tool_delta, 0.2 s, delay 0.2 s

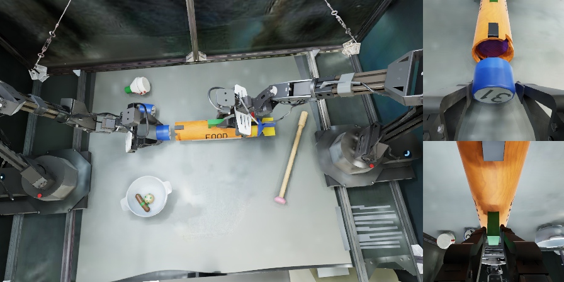R 14 745 311, -68 73 -4, 5 -1 -100, 16. L -185 807 299, 86 51 3, 5 -3 -100, 52. Camera 835, -1 95 32, 100 1 0

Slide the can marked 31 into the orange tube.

R500500500500500500484 L514497508499503502484
